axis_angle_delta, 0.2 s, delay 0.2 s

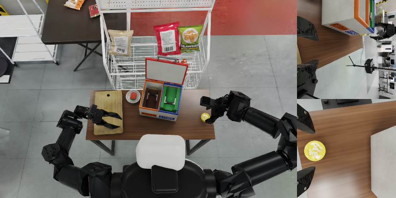R 394 -316 101, 5 22 -97, 98 -22 0, 75. L 362 222 109, -20 -89 -41, -98 22 0, 47. Camera 9 43 1347, 38 0 -93, -3 -100 -1

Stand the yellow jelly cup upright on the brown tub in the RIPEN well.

right position: 0.0 -0.2 -1.3; gripper: 7.6
left position: 0.0 0.0 0.0; rotation: 0.72 0.62 0.31 0.1; gripper: 4.8
